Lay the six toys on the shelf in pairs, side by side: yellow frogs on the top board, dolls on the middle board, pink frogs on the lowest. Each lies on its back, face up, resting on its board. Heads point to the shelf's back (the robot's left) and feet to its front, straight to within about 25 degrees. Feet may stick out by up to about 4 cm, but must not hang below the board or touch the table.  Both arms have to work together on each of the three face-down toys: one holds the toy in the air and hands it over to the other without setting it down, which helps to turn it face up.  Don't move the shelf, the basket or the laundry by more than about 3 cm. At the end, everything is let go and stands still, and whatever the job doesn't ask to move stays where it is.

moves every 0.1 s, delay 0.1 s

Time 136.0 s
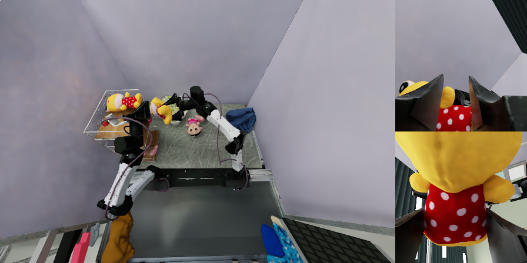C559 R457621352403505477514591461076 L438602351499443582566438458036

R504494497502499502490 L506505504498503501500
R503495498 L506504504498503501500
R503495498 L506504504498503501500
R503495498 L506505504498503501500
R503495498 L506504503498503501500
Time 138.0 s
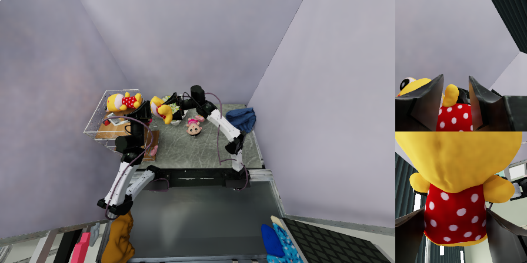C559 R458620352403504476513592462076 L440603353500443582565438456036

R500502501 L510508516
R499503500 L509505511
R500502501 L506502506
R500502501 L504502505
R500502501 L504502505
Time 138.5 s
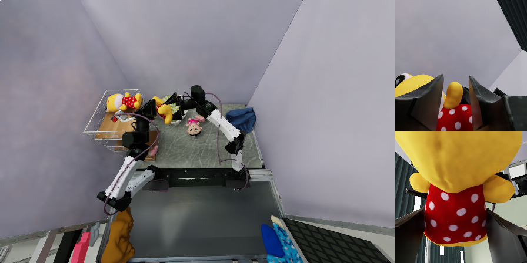C559 R458620352403504476513592462076 L444605358501443582564437456036

R500502500 L504503506
R500502500 L506505507
R500502501 L507506508498500502500
R500502501 L507506507
R500502501 L505506505
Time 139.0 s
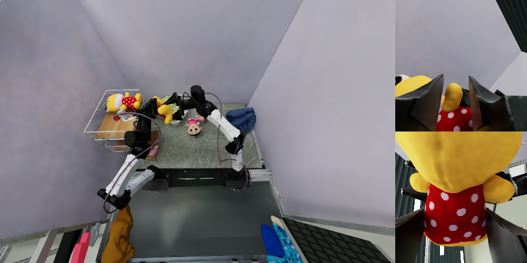C559 R458620352403504476513592462076 L445605360500443582564437456036

R500502501 L504504502
R500502501 L503503501
R499502500 L503503501
R499502500 L503504501
R499502500 L503503501
R500502500 L503504501
R500502500 L503504501
R500502500 L503504501
L503504501
L503504502
L503504501
L503504502
L503504501
L503504501
L503503501
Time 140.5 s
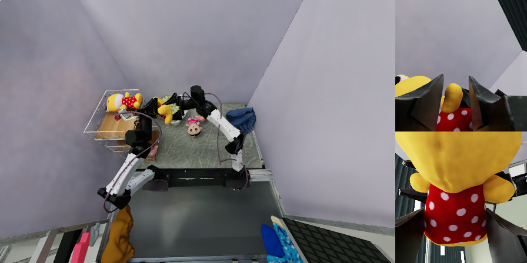C559 R458620352403504476513591462075 L445606361500443582564437456036

L503503501
L503503502
L503503501
L503503501
L503503500
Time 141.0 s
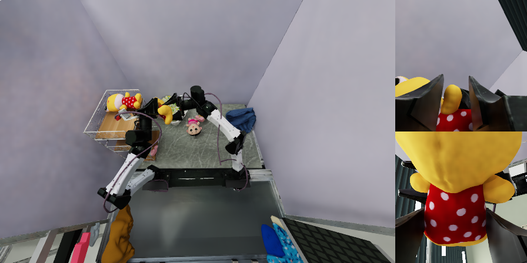C559 R458621352403505476514591461075 L445606361500443582564437456036

L503503500
L503503500
L503503501
L503504502
L503505502
L504506502
L504508502499500500500
L505509502
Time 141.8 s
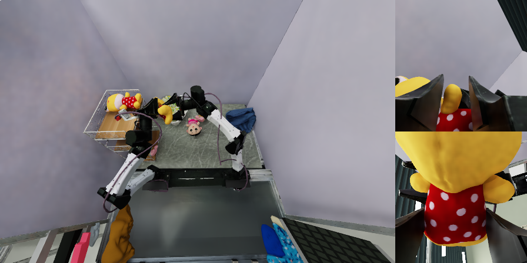C559 R458621352403505477514591461075 L446606361500443582564437456036

L504508502
L504507502
L504506502498500502500
L504506503497501502500
L504506503497501502500
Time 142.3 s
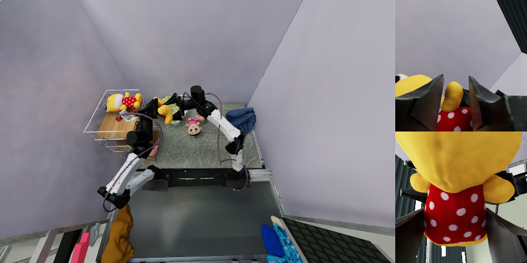C559 R458620352403505477514591461075 L446607361499443582563436456036

L504506502498501503500
L504506502498501502500
L504506503498501503500
L505507503497501503500
L505507503497501503500
L504506503498501503500
L505507503497501503500
L505507503497501503500
L504506503497501503500
L504507503497501503500
L505507503497501503500
L505506503497501503500
L505507504497501503500
L505507504497501503500
L505506503497501503500
L504506503498501503500
L504506503498501503500
L504506503498501503500
L505506503497501503500
L505506502498501503500
L506507503498501502500
L507509503498501502500
L507508503498501502500
L506508503498501502500
L506508503497501503463
L506508504497501503463
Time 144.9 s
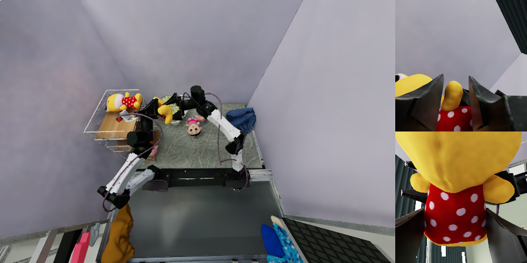C559 R458620352403505477514591461075 L446607361498442582563436456030

L506507503497501502477
L507507503498501502481
L507507503498501502482
L507507503498502503482
L507507503497502503490
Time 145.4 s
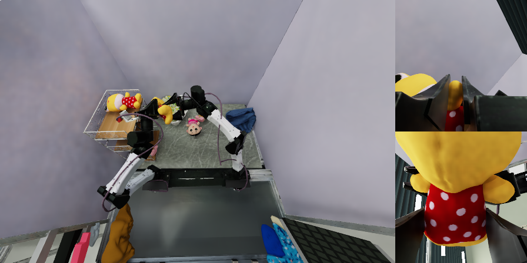C559 R458620352403504477514591461075 L446607361498442582563436457017

L507507503497502503490
L507507503497502503490
L507507504497502503490
L507507503497502503490
L507507503497502502490
L507507503497502502490
L507507503497502503490
L506507503497502503490
L507507503497502503490
L507507503497502503490
L507507503497502503490
L507507503497502503490
L507507503497502503490
L506507503497502502490
L506507503498502502490
L506506503498502502490
L506506503498502502490
L506506503498502502490
L506506503498502502490
L506507503497502502490
L506506503498502502490
L506506503498502502490
R499501500500500500514 L506506503498502502490
R499501500500500500512 L506506503498502502490
R499501500500500500512 L506506503498502502490
L504504502
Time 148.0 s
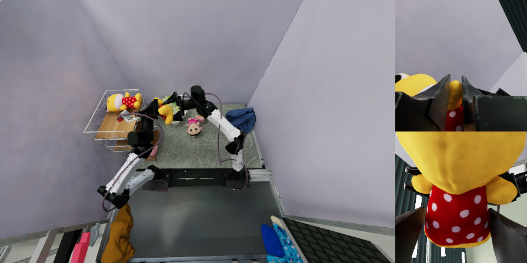C559 R458620352403505477513591461085 L446608361499443582564436457017

R508502505501498501500 L503503502
R517504509501497501500 L503503502
R522515516505499499500 L503502502
R526523523510502497500
R525522520512503496500 L499496497
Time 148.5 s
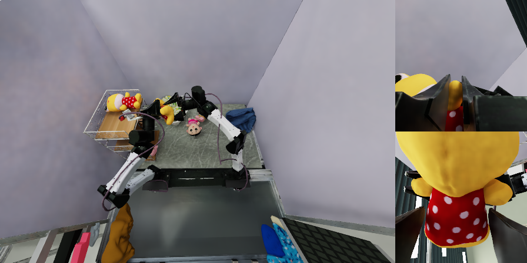C559 R460624356403506478514591462086 L448611363501446584565436459017

R523528513514502494500 L496495496499498501490
R520536509514501491500 L493495496497495503490
R518540508513501490500 L492495497495494504490
R519544513514502489500 L486486493495492505490
R521547516514503488500 L481478490495490505490
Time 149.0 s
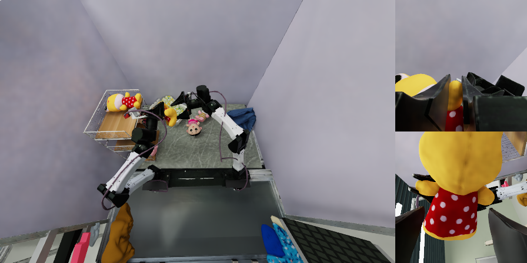C559 R467634364402515486518596477086 L451617366506456590570438465017

R521544515514503488500 L480476488495489505490
R523543515514503487500 L479475486493488506490
R524542514515502487500 L478476486492487507490
R524539512514501488500 L477477487492487507490
R525541514513501487491 L475477487491486508490
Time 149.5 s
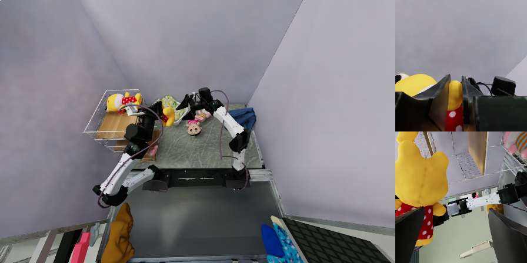C559 R473648372404529495529595493086 L450611362505466594579443475017

R526542515514501486491 L474478487490486510490
R525538513513501487493 L475477487491487509490
R526540515513501486491 L475478489492487509490
R527541516513501485491 L476481490492487509490
R525535514512500487494 L477482491494488508490
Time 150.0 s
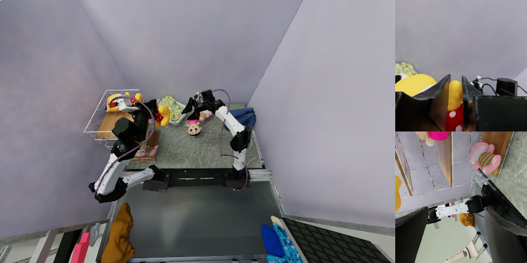C559 R480662379410542506543590509073 L446604357502478598587453488017

R527536515512500486491 L476481492495488507490
R528539516512500485492 L475482492496489506490
R526535514510500486494 L476482493498490505490
R527537516511500485492 L478480493500490503490
R528537518511499484492 L479480495501491501490
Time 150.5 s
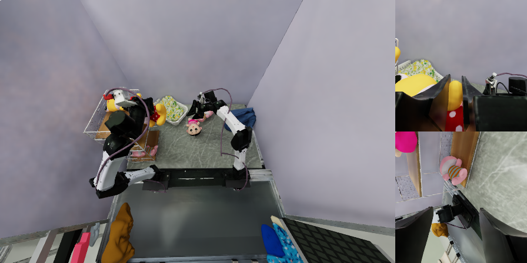C559 R488673387417553517556580522061 L443600356498487599593464498017

R526535516510499485494 L480478495502491499490
R528537518510499484491 L481480495504492497490
R529542520509499483492 L483484495504493496490
R526540518508499484494 L484487496504494496490
R527541520508499483492 L484486496504494495490
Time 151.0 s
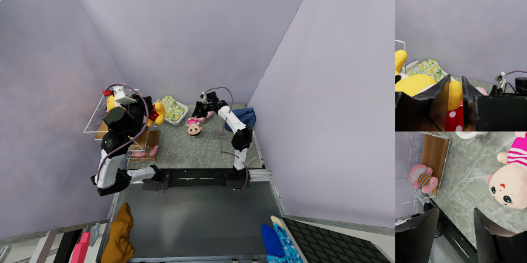C559 R496681395427562528568565534048 L442598356496490599595468501017

R528545523508499482492 L485485496505494495490
R525542521507498484494 L486484495505495494490
R527545524508498483500 L486483495506495494490
R528545526509498482500 L485483496506494494490
R524540524508498484500 L485482496506494494490
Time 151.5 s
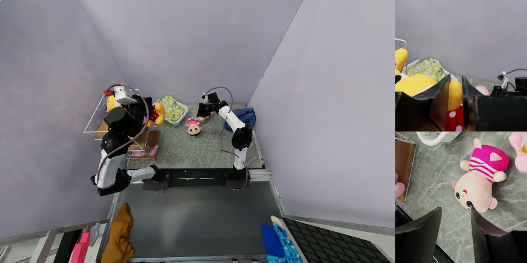C559 R505690402439570538578547541040 L442599356496491600595469501017

R526540526509499484500 L485483496506494494490
R527541528509499483500 L485483496506494494490
R525538524508499484500 L485483496506494494490
R526539527508499483500 L485483496506494493490
R527540527508498482500 L485482496506494493490
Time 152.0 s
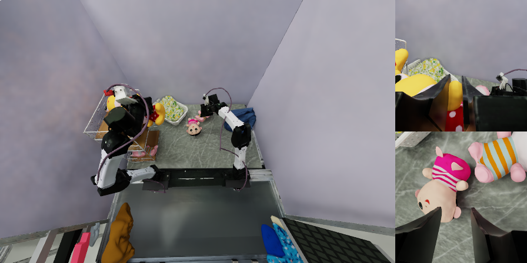C559 R513700412452573548585526546040 L442599356496491600595470501017

R523535522506498485500 L487483495506495493490
R523536521505498486500 L488483495506496494490
R521534519505499487500 L488483495506496494490
R518532518504499488500 L488482496506496494490
R517531516503499489500 L488483496506496493490
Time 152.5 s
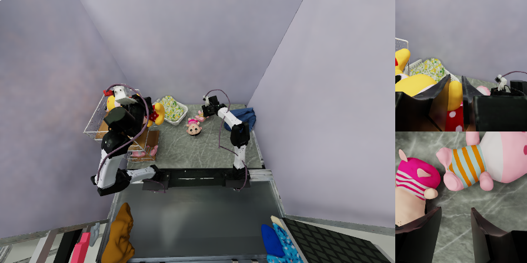C559 R520707419463574556587507548040 L441599356494491599595470503017

R515529513502499491500 L488482495506496493490
R514528510501499492500 L489483495506496494490
R512526508500499493500 L489482495506496494490
R509524506499499494500 L489483496506496494490
R508524505498499495500 L488483496506496493490
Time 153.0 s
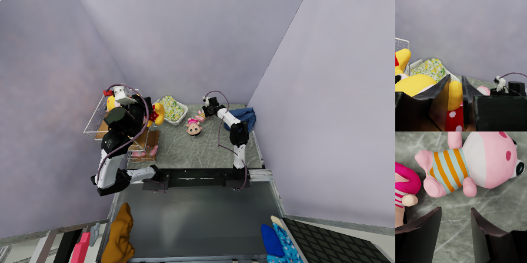C559 R524711424469573561587496549040 L441599356494491599595470503017

R508526503497499495500 L489483496506496493490
R509527503496499496500 L489483496506497493490
R509527502496499496500 L490482496506497493490
R508525501496500497500 L490482496506497493490
R506522500496500497500 L490483495506497493490
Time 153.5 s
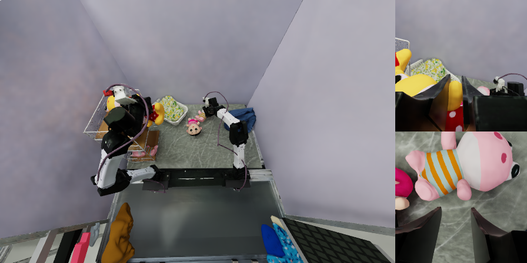C559 R525713426472573562587493549040 L441599356494491599595470503017

R505520499496499498500 L490483496506497494490
R504520498496499498500 L490484496506497494490
R504520498496499498500 L491484496506497494490
R504520498495499498500 L491484496506497494490
R504520497495499498500 L491484496506497494490
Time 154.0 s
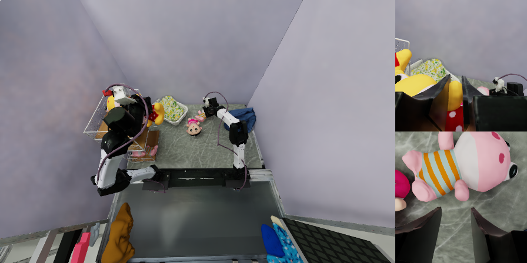C559 R526714426472573562587492549040 L441599356494491599595470503017

R504520497495499498500 L490484496506497494490
R504519497495499498500 L490484496506497494490
R504519497495499498500 L491486496505497494490
R504519497495500499500 L491487497504497495490
R504519497495500499500 L492488497504497495490
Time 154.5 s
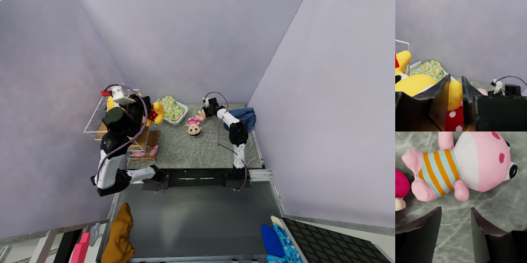C559 R526714426472573562587491549040 L441597355493489599595468503017

R504519497495500499500 L492488497504497495490
R504519497495500499500 L493489498504497496490
R504519497495500499500 L493489498504498496490
R503518497495500499500 L493489498504498496490
R502514497496499499500 L493490498503498496490
R501507497 L494490498503498496490
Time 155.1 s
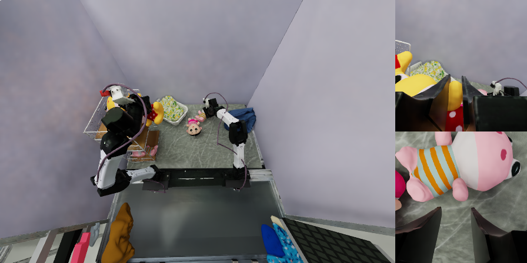C559 R526717426474575560587492549040 L440597355493489599595468504017

R500502497 L494490497503498496490
R500501497 L494490498503498496490
R500501497 L495491498503498496490
R500501497 L494491498503498496490
R500501497 L495491498503498496490
R500501497 L494491498503498496490
R500501497 L495491498503498496490
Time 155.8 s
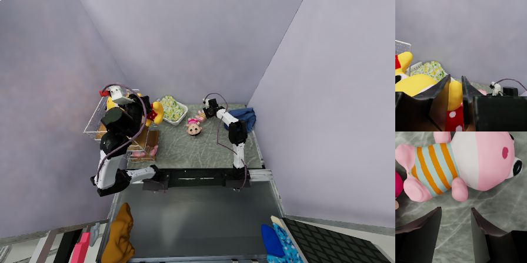C559 R527718426474576560587491549040 L440597355492489599595468504017

R500502498498501501500 L490494499501497501490
R500503499497503501500 L486497499499496506490
R500504500496505501500 L477500500496494512490
R499505503496506502500 L473503501493493516490
R498502506497507503500 L469505501491492519490
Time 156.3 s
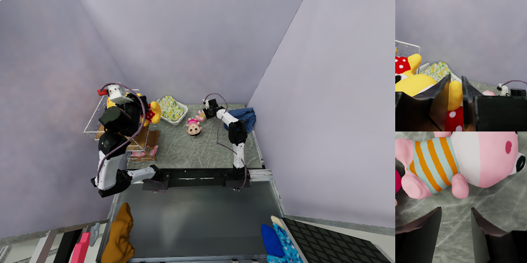C559 R527721425475578557587492549040 L435597355488490599596473509017

R497497510499508503500 L468507501489492520490
R497494512500507503500 L467511502486493521490
R497494513501507503500 L468514503484493521490
R498496512501506503500 L469519505481494519490
R498497510501506502500 L471523505480494518490
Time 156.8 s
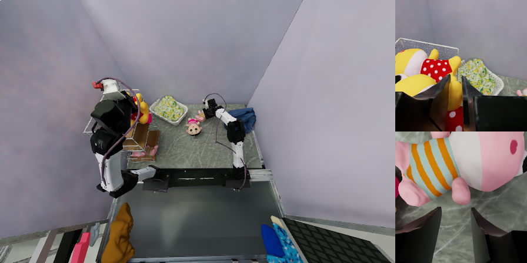C559 R526723427476580555589495546040 L420599356473500596596498527017

R498497511501505502500 L471528506478495515490
R498496512502505502500 L472531504477495513490
R498496512502504501500 L472531501478495509490
R498496511502504501500 L475531501479496507490
R498494510502504501500 L483523499485498504490
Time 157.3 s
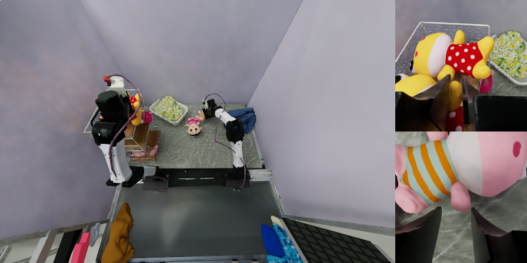C559 R526726428476580555589497544040 L408610359462523590591523533017

R498494510502504501500 L486519499487498502490
R498494509502504501500 L487515499490498501490
R498494510503504501500 L486512499492497501490
R498495509502504501500 L486511501493497500490
R498495509503504501500 L487507502495497500490
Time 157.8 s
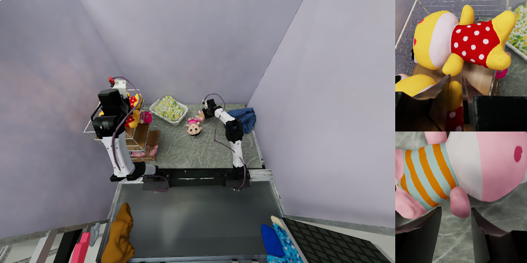C559 R525727429476581554590497544040 L402619359458538583590531531017

R498495510503504502500 L488505503497497500490
R498494510503504502500 L489502503499497501490
R497494510503503502500 L492501500
R497495511503503502500 L494503499500498500490
R497494511503503502500 L495504499
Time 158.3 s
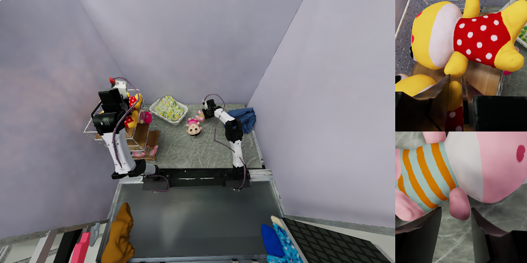C559 R525729429477581554590497544040 L399623360457544579589533530017

R497492512504503502500 L496499498503498500490
R497490511504503502500 L496497498503498501490
R497489511504503502500 L496492499505498501490
R497489511504503502500 L496490499505498501490
R497489511504503502500 L496490500505498501490
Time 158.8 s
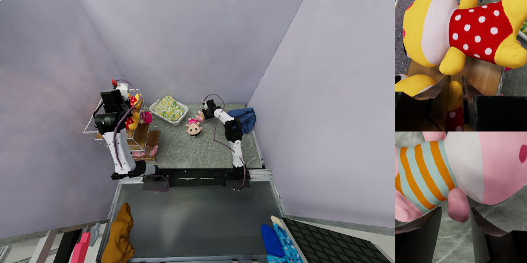C559 R525730429477581553590497544040 L399626360457547577589534529017

R497490511504503502500 L496490500505498501490
R497490510504503502500 L496490499505498501490
R498491509503503502500 L496490499505498501490
R499492507503503501500 L496490499505498501490
R498492507503503501500 L496490499505498501490
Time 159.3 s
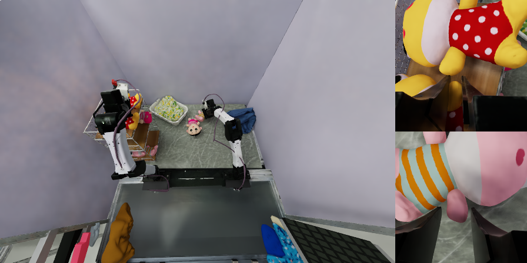C559 R525729430476581554590497544040 L399626360457547577589534529017

R499493507503503501500 L496490499505498501490
R498493507503503501500 L496490500505498501490
R498493507503503501500 L497491500505498501490
R498493507503503501500 L498493500504499500490
R498493507503503501500 L499495500
R498493507503502501500 L499497500
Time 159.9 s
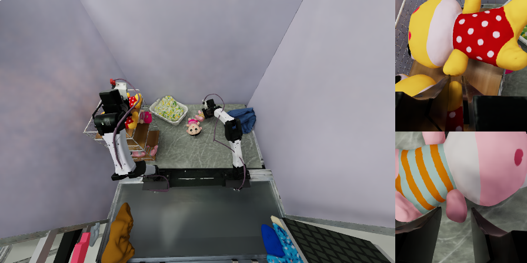C559 R525729431477581555590497543040 L399624360456544578589533531017

R498494506502502501500 L499498500
R498496504 L499498500
R498497503 L499498500
R499499501 L500498500
L500498500
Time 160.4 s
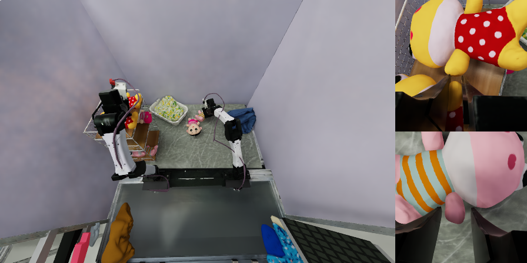C559 R525727432477580556591497541040 L398624360456544578589533532017

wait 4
R497499502 L500499501501500500526
R495499503 L500500501500500500526
R495499503501500500460 L500500501500500500524
R496500500500500500460 L500502500
R498501498500500500475 L500502500
R499501498500500500480 L500503500
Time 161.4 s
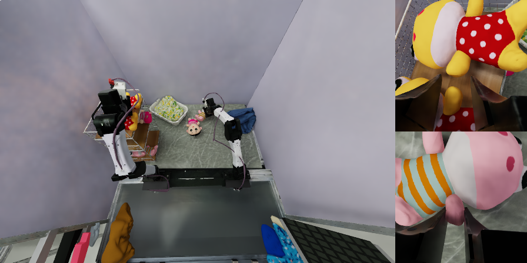C559 R525727433477579557591497540021 L398623360456542579589533532041

R499501498500499500480 L500503500
R498501498500499500481 L500503500
R498501498 L499499505
R498501498 L498496510499500501500
R498501498 L493487517500499503500
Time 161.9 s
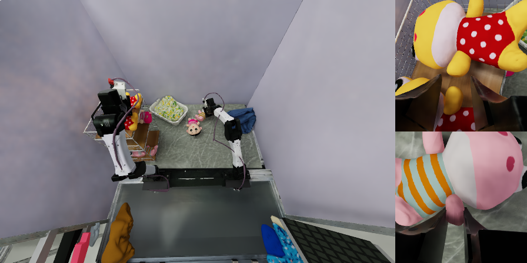C559 R525727433478579557591497540020 L398622360456541580589533533041

R498501498 L489483521500498506500
R499495495498499499490 L503482512499501509500
R502489492496499498490 L519487499497505512500
R502486490495500498490 L526492489496506512500
R500473492497497499490 L533493485496509513500
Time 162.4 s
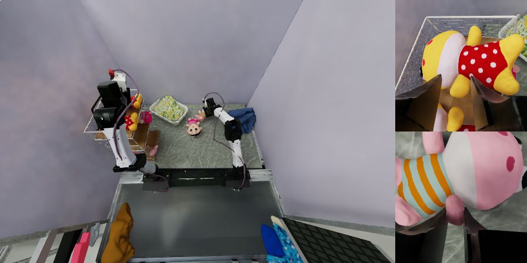C559 R525726433478580556591497540020 L401614367456534583587538531041

R496464493499495500490 L532493483496508514500
R495463494500494500490 L529497486496508513500
R489460486501489500490 L529504491494508513500
R483461477500483500490 L528510495492509514500
R480462470499480500490 L529511498492509513500
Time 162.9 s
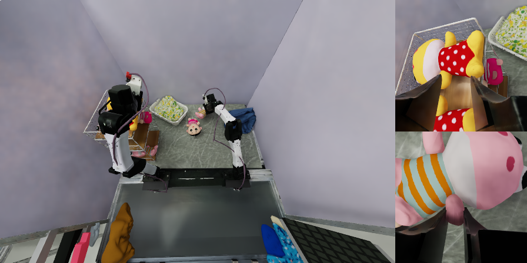C559 R524717433477580556590496542020 L416611364467529590586549516041

R473452466501477502490 L530516501491510514500
R469441466505476503490 L529520502491510514500
R472440470506478504490 L525520502492509513500
R470443467506476504490 L524520501493510514500
R469450464504475503490 L523520501494511514500
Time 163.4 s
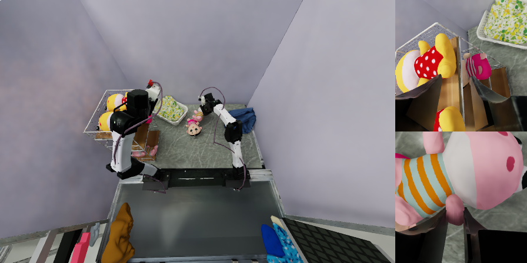C559 R517709423467581548580497560020 L430618365479535591579562495041

R474460468503478502490 L519517500495509513500
R472462464502476502490 L519520500495510514500
R472462461503475503490 L520523501495511515500
R477463465503478503490 L516521500496509513500
R475461462503476504490 L516523499497510515505
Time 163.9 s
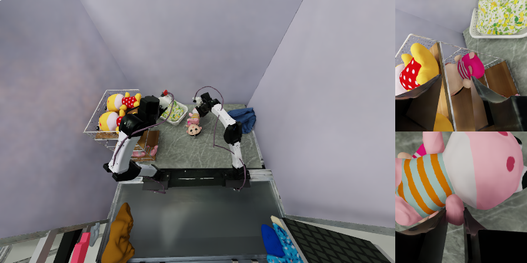C559 R507703414457581539564497577020 L438627365487540591566572478041

R472463459503474504490 L517526499498512516505
R478468465503479503490 L513522498498509513500
R475470462503477504490 L512524498499510514500
R474469460503476504490 L514526499499511515500
R479470465503478504490 L512527498499510514500
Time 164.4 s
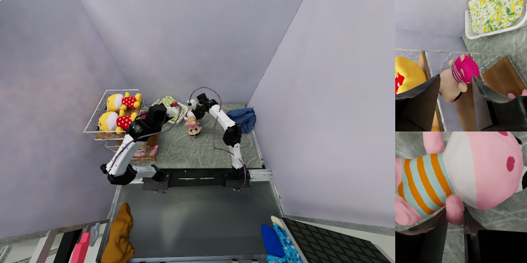C559 R499699404449581529546497589020 L444637364493542590550580466046

R477472462502477504490 L512529497499511515500
R476473460502476504490 L512530496500511515500
R479473464502478505490 L511529496500510514500
R478475462502477505490 L511531494501511515500
R478475460502477505490 L510532494502511515500
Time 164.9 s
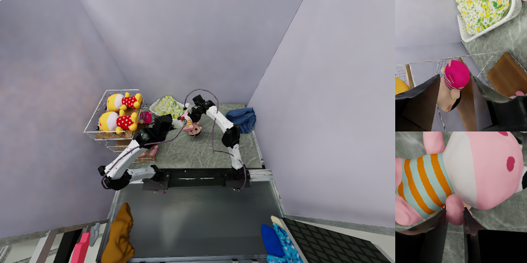C559 R491698394444581517526497597020 L448651362500545589530585458046

R481475465502479505490 L509530494501510514500
R481475464502480505490 L509530494501511515500
R481475464502480506490 L510531495502511515500
R485478468501482505490 L510531495502510515500
R486478467500483505490 L510534494502511516500
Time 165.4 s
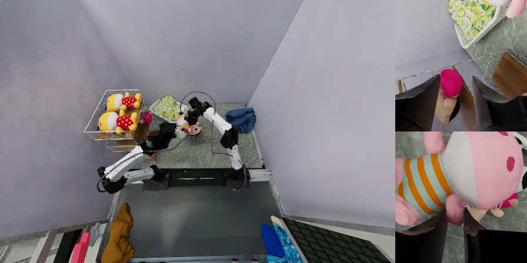C559 R485697386441581507507496600020 L452665359506545589510588454046

R486478468500484505490 L510533495502511515500
R488480471500486505490 L508530496502509514500
R488482472500487505490 L509531496502509514500
R490482474499488505490 L510528496502509513500
R492482477499489505490 L509526496502508511500
